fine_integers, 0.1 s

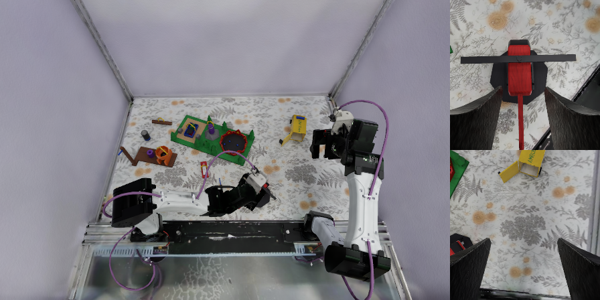R 253 -335 265, 76 7 -64, 9 -100 0, 87. L 137 -90 113, 55 -65 -52, -75 -66 2, 53. Camera -170 14 965, 51 2 -86, 0 -100 -2
25267,-33480,26511,-28051,-1305,-13125,8733,13745,-8995,11257,22103,-9889,12274,5261

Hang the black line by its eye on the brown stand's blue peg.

25268,-33482,26518,-28051,-1304,-13127,8778,13258,-6719,13205,23131,-9430,11884,5346
